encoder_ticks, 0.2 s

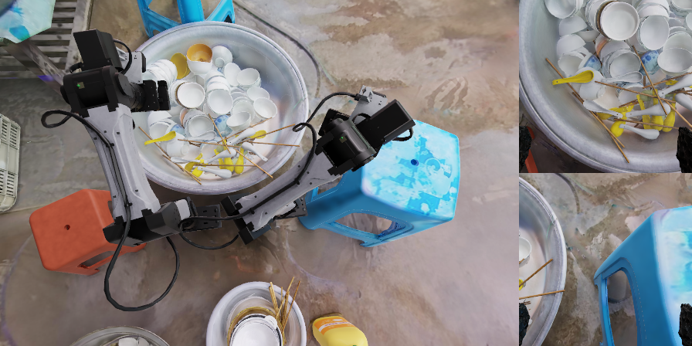R joints -66 56 84 -79 -20 -29, 138 -320 584, 56 -41 -72, -53 -85 8, 94. L joints 9 76 96 -81 7 9, 282 182 560, 49 -4 -87, -3 -100 2, 94. Camera -105 -18 1129, 27 -10 -96, -14 -99 6
1298,2682,3007,1153,1826,1716,94,2151,2914,3143,1126,2124,2146,94

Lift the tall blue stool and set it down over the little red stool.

987,2647,2953,1290,1633,1638,94,2025,2852,3004,1299,2173,2102,94
